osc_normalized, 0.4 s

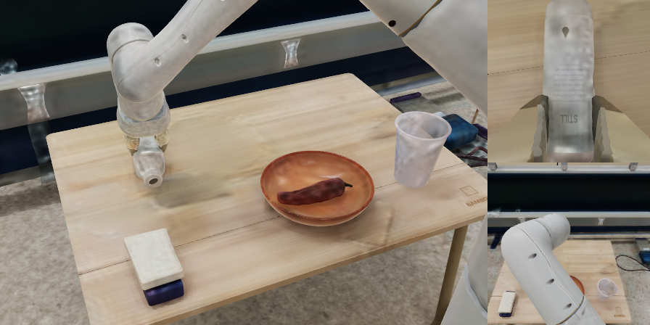R 695 255 43, 43 -6 -90, -15 -99 0, 51. Camera -232 442 665, 75 -33 -58, -40 -92 0

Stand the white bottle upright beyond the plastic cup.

[-0.002, -0.002, 0.138, 0.000, 0.000, 0.000, 0.84]
